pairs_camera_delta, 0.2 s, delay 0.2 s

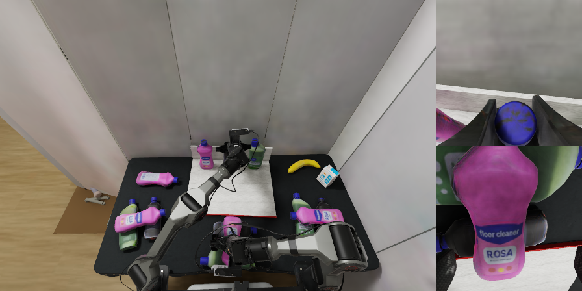R 46 372 785, -9 33 94, -99 -8 -7, 99. L 64 -8 1006, -9 -23 97, 99 -8 7, 30. Camera 975, -2 -65 -76

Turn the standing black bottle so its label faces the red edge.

R: position x=+8 y=+15 z=+25 rotation rx=+0.0 ry=+4.0 rz=-2.3 grip=+1 | L: position x=+1 y=-2 z=+8 rotation rx=-0.7 ry=+2.1 rz=-1.0 grip=-30
